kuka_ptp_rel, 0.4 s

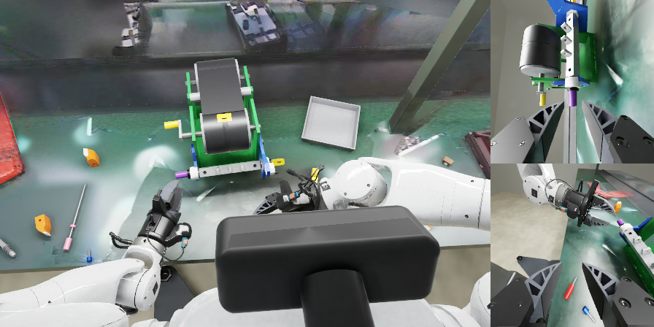R joints -36 -34 -6 -106 35 4 30, 285 -4 115, -5 79 -61, 100 8 3, 35. L joints 72 -31 -5 -96 18 24 47, 400 199 94, 94 -29 -19, -21 -2 -98, 40. Camera 11 48 872, 50 -3 -87, -5 -100 0

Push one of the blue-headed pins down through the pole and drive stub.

R: PTP_REL {A1 -15.31, A2 17.36, A3 14.54, A4 -3.93, A5 12.71, A6 -10.72, A7 -10.53}
R: GRIP(35.5)
L: GRIP(40.4)
